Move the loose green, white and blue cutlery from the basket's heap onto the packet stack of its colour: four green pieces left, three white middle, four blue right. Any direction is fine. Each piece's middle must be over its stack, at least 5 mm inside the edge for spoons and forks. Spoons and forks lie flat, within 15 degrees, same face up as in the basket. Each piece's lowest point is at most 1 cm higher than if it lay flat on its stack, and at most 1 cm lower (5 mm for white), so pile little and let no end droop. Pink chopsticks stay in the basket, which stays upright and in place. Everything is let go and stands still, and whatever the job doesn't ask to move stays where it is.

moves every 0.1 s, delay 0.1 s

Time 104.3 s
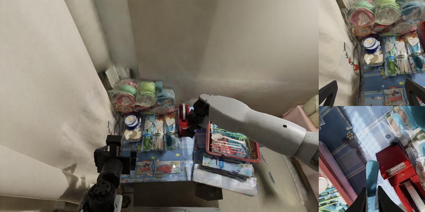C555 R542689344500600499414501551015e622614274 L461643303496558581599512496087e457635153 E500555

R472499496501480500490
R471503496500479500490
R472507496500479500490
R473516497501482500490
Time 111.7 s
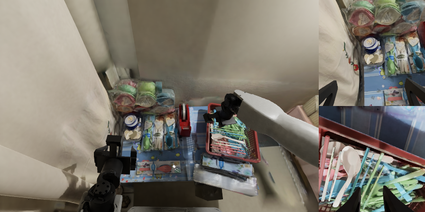C555 R577689349499600501487499599028e635614259 L461643303496558581599512496087e457635153 E500555

R531511503500520499500
R526519502499517500500
R519524500499513500500
R513524499499509500500
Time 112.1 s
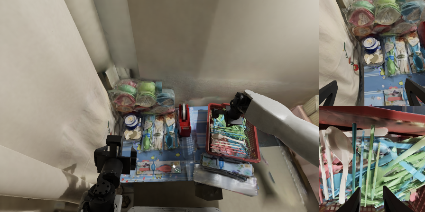C555 R589693351500600501513499599028e636615256 L461643303496558581599512496087e457635153 E500555

R504521498499504500500
R498518499
R497515500
R498513500e493510497
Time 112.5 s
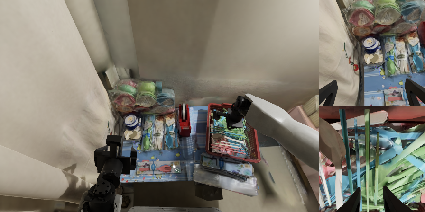C555 R592699351500600500519500598028e635617255 L461643303496558581599512496087e457635153 E500555

R499510499e495509496
R498510498
R498510499
R499509500
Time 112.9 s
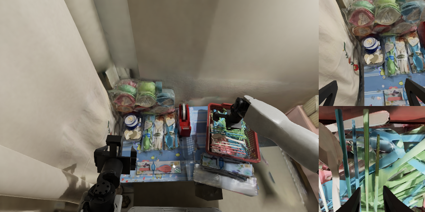C555 R592702351500600500519500598028e633619254 L461643303496558581599512496087e457635153 E500555

R499509500
R499508499
R498506499
R498505499
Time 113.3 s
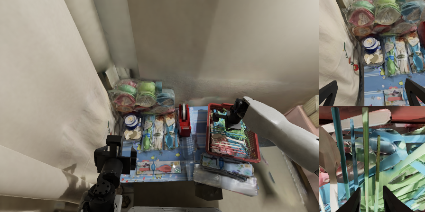C555 R592704350500600500519500598028e632620254 L461643303496558581599512496087e457635153 E500555

R498504500
R499503500
R499503500
R499503500
R499503500
R499502500
R500502500
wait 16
R500504501
R500506502
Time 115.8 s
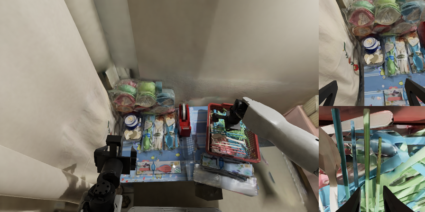C555 R592705351500600500519500598028e632620254 L461643303496558581599512496087e457635153 E500555

R499507502
R498506501
R497506500
R498506500
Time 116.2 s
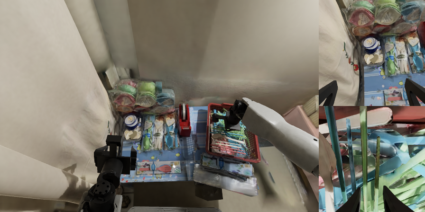C555 R592707351500600500519500598028e631621255 L461643303496558581599512496087e457635153 E500555

R498506500
R498506499
R498504500500501501486
R498503499500501501486
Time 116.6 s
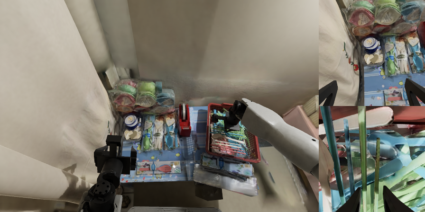C555 R592708351500600500519500598025e630621255 L461643303496558581599512496087e457635153 E500555

R499503499500500500492
R499504500
R499503501501500500486
R499503501501500500486
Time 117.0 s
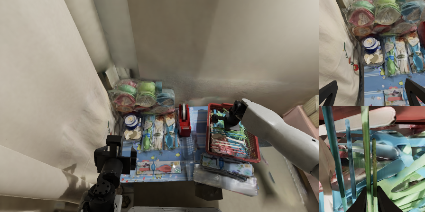C555 R592708351500600500519500598010e630621255 L461643303496558581599512496087e457635153 E500555

R498503500500500500493
R498503498499500500493
R499503499500500500493
R499503499
R499503499
R499503499
R499503498
R499503499
R499503499
R499503499
R500503499
R499503499
R499502499
R499503499
R499503499
R499494499
R499485499499500500493
R499472500499498500493
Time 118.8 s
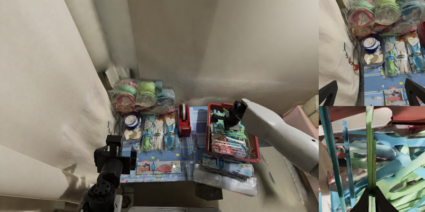C555 R591708351500600501519500598008e630621255 L461643303496558581599512496087e457635153 E500555

R498460504500497500493
R486457506502492499493
R473458509503486499493
R463472506502483500493
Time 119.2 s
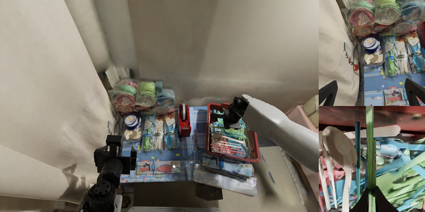C555 R587697348500600498511502599008e633618255 L461643303496558581599512496087e457635153 E500555

R460486503501483501493
R470492505502487501493
R470496502501487500493
R468496503501485500493
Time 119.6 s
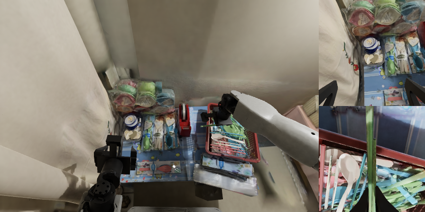C555 R573692349500600499490501600008e631617261 L461643303496558581599512496087e457635153 E500555

R472496503500487500493
R468492506501487501493
R467492506502486500493
R473494505502488500493
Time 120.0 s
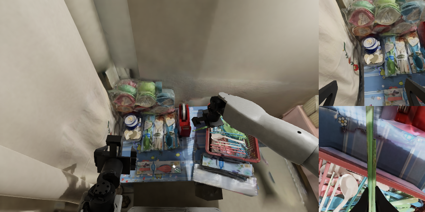C555 R561693348500600498471502596008e626618264 L461643303496558581599512496087e457635153 E500555

R469495503501487501493
R466495503501485501493
R471495505501488500493
R468494505501488500493
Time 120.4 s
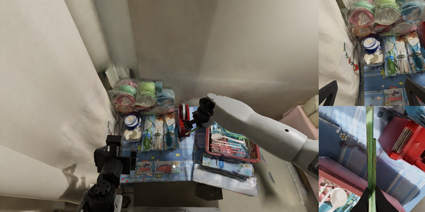C555 R549693347500600499453501588008e621619269 L461643303496558581599512496087e457635153 E500555

R468495505501485500493
R474496505501488500493
R470495504501488501493
R468496504501485500493
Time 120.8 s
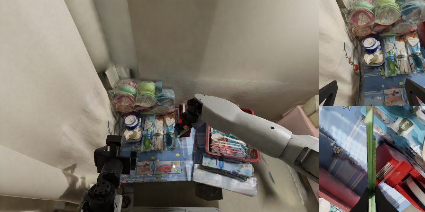C555 R536692347500600499438501579008e614620273 L461643303496558581599512496087e457635153 E500555

R474496505501487500493
R469495504501488500493
R467496504501486500493
R473495505501488500493
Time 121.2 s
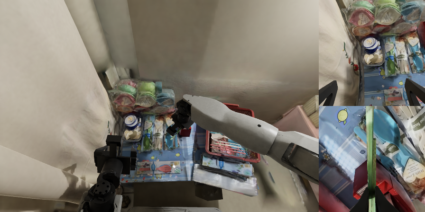C555 R525693346500600499424501565008e606620278 L461643303496558581599512496087e457635153 E500555

R469494504501487501493
R467496504501485500493
R474497506501488500493e481494516
R469495504501488500493e479493516
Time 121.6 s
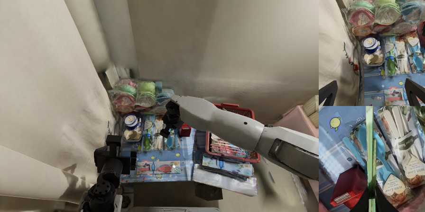C555 R513693345501600498413501550008e598620282 L461643303496558581599512496087e457635153 E500555

R467494506502486500493
R472495507501488500493
R468495505501487501493
R466499504501485501493
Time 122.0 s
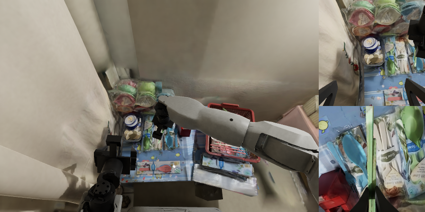C555 R501692345501600498406501533008e589618287 L461643303496558581599512496087e457635153 E500555

R472500504501488501493
R471506504501489501493
R472513504501488500493
R474517505501488499493
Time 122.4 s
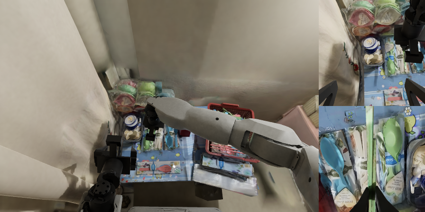C555 R490695345500600499401500516008e579618289 L461643303496558581599512496087e457635153 E500555

R476521503501491500493
R483525503501494500493
R492525504501496500493
R495516504
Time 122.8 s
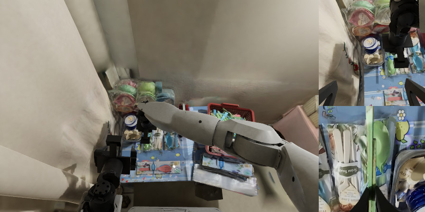C555 R480704345500600500400500503008e569618290 L461643303496558581599512496087e457635153 E500555

R501515503
R501514504
R503514504
R499511502
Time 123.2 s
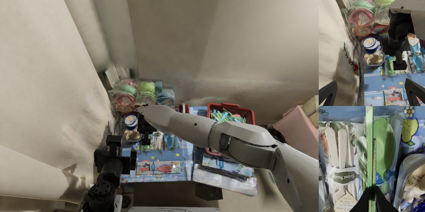C555 R481710346500600500400500503008e565619288 L461643303496558581599512496087e457635153 E500555

R499508502
R500505504
R502504505
R501505505
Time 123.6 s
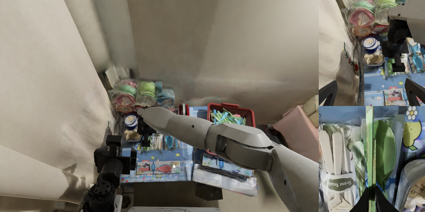C555 R480714346500600500400500503008e563620288 L461643303496558581599512496087e457635153 E500555

R501507503
R501505503
R501503502500500500514
R501502503500500500507
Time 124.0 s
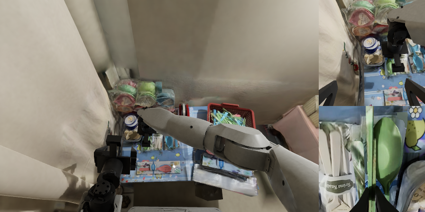C555 R480716346500600500400500502008e562620287 L461643303496558581599512496087e457635153 E500555

R502502503
R501500503
R501499503
R501499503
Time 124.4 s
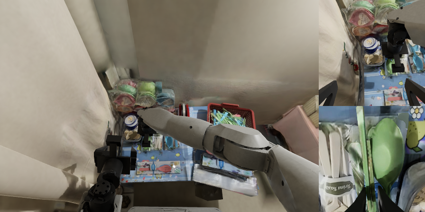C555 R480716346501600500400501502015e562621287 L461643303496558581599512496087e457635153 E500555

R501500503
R501500503
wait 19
R500493500
R500485500
R501472500
R504463502500501501500
